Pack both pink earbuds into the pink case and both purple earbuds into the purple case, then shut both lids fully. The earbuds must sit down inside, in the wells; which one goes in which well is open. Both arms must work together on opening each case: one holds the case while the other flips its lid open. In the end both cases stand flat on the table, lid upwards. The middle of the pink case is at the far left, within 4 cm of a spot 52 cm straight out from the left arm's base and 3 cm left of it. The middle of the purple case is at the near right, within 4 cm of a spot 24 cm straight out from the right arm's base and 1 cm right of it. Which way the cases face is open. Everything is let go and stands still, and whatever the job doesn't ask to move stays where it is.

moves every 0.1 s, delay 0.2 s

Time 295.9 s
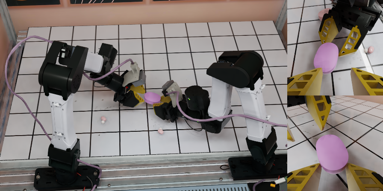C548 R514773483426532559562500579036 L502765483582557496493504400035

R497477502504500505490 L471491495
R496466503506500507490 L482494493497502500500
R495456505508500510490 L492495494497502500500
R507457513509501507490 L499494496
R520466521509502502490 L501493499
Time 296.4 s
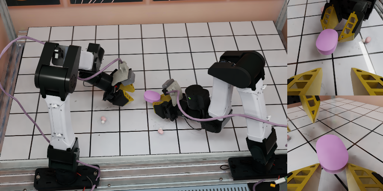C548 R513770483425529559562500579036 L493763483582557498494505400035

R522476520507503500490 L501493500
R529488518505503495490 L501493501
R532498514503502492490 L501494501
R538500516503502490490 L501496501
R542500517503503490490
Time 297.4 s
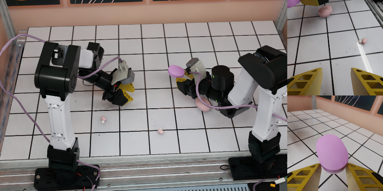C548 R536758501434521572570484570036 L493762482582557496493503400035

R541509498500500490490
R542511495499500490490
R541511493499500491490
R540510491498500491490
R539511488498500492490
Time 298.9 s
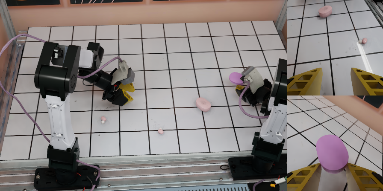C548 R594765497459533585577462552036 L493762482582557496493503400035

R508526459492500511490
R500528459491500515490
R491525467491498515490
R482525473489496516490
R477523479489495516490
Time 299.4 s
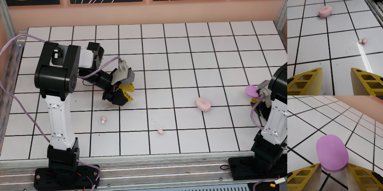C548 R604771486465535587582468546036 L493762482582557496493503400035

R479521482489496515490
R481518483489498515490
R482514484490498514490
R482514484490498514490
R482513484491498513490
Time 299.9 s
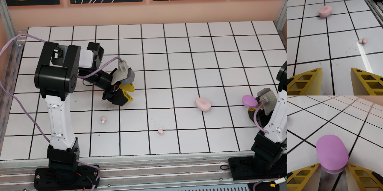C548 R601779482459539582584482551036 L493762482582557496493503400035

R483512484491499513490
R483510485492499512490
R483509485492499512490
R484510485491499512490
R485510485491500511490
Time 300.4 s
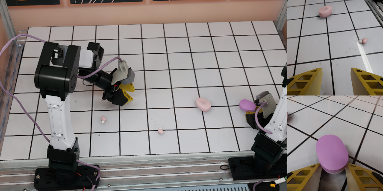C548 R599782480455540580585489552036 L493762482582557496493503400035

R487510486491500510490
R488509486491500509490
R489509487491501508490
R489509487492501507490
R490509487492501507490
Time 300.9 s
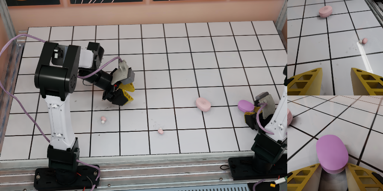C548 R597782480453539579584492553036 L493762482582557496493503400035

R489509487491501508490
R491508489492501506490
R492508491493501505490
R493508491493501505490
R493507492493501505490
R494507492494501504490
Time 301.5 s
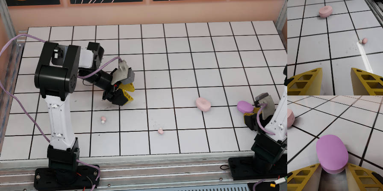C548 R597782479452539579584495553036 L493762482582557496493503400035

R494507492493501504490
R494507493494501504490
R495503493494501504490
R495498493495500503490
R496498494495500503514
R497498495496500502511
R497499497498500502507
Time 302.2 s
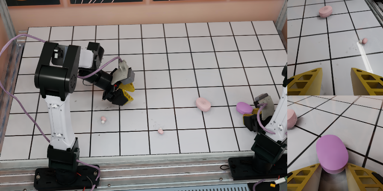C548 R596782478452540578585499553037 L493762482582557496493503400035

R499498500
hold
hold
R507492498499505502500
R515487495498509502500
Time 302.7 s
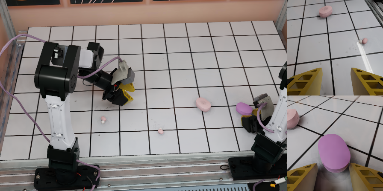C548 R595782477451542577585501553047 L493762482582557496493503400035

R524478493500514501500
R526475491501516501500
R510473499499506496517
R494472507496495491517
R476473513494489491509
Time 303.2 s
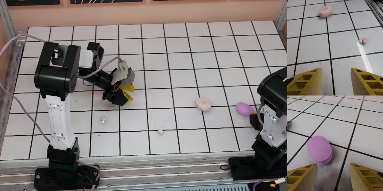C548 R603776475467542585593497538050 L493762482582557496493503400035

R469477513492492495500
R468482512491496498500
R469486512491499500500
R471485515492502501500
R471483517493503501500
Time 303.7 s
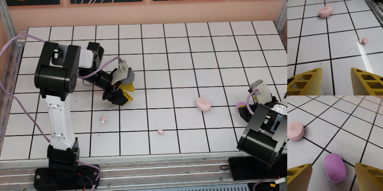C548 R589766478458551575583487555063 L493762482582557496493503400035

R470483518494504501500
R470481521496505501500
R469482522498506501500
R469484526499507500500
R468485528501507500500
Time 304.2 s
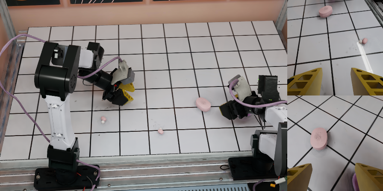C548 R574767477452561563578496563063 L493762482582557496493503400035

R469483531503507500500
R477478531507507502500
R481480530509507503500
R481482529510506504500
R480486526508504503500
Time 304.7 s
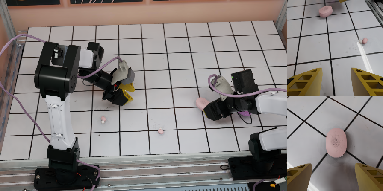C548 R562772478456572553577501563063 L493762482582557496493503400035

R480484525509503504500
R482479526510503505500
R485479525510502505500
R487481523509502505500
R489484521508502504500
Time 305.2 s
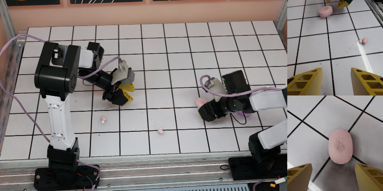C548 R559775479459575551578501562063 L493762482582557496493503400035

R489484520507502504500
R489484520507502504500
R489484520507501504500
R488482520508501504500
R488481520509501505500
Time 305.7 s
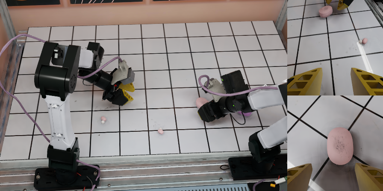C548 R559777479460577550579501561063 L493762482582557496493503400035

R488479520510501505500
R488479521509501505500
R488480520509501505500
R488480520509501505500
R490482518509501504500
R493486514507501503500
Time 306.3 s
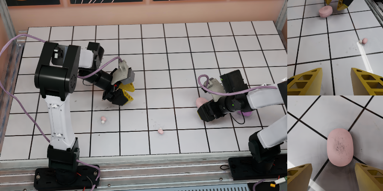C548 R558776480459576551579501561063 L493762482582557496493503400035

R496492509504501502500
R498496504
R499498501
hold
hold
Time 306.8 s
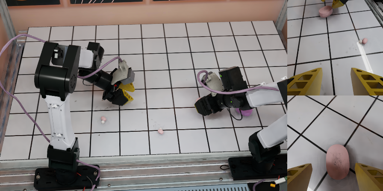C548 R556773484458572556580500560063 L493762482582557496493503400035

R500507503500499500500
R500513505
R501517506500498500500
R501515505501497500500
R502512504502497501500
R502510501501496500500
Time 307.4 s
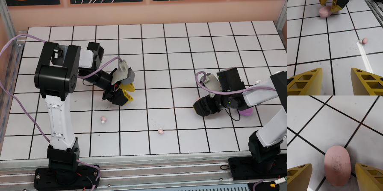C548 R555777486458572555580500560063 L493762482582557496493503400035

R501511498500496500500
R501513496499496500500
R501515495499497500500
R501515495499497500500
R502512494
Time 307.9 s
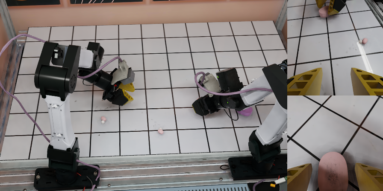C548 R555779489458571556579499561063 L493762482582557496493503400035

R503510492499497499500
R504509490498497499500
R505510489498497499500
R505510488497497499500
R505511488497497499500
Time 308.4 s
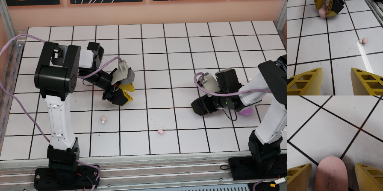C548 R554780490457570558579499561063 L493762482582557496493503400035

R504509491497498499500
R503505495
R501502497
R501502498
R501502498
